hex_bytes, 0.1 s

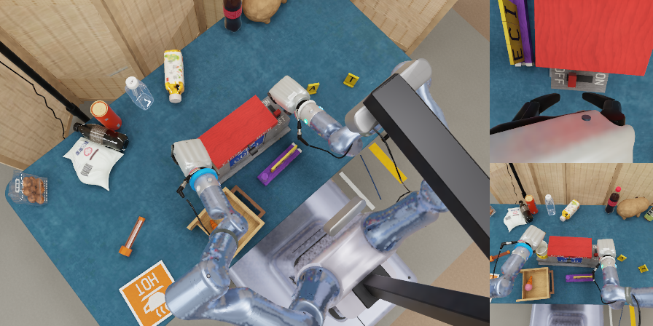R 118 1143 435, 0 100 0, -69 0 72, 31, tips -2 75 130, 0 128 136, -11 89 83, -29 88 80, -49 93 78. L -137 1075 239, -4 100 1, -34 -2 94, 81, tips 7 47 135, 8 144 143, 16 85 84, 33 86 78, 51 92 73. Camera 1292, 1 98 22, 100 -1 0

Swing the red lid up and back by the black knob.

800800800800800800B7E8008008008008008008008008008008008008008008007C48177C27B989C8874A1800800800800800800800800800800800800800800800
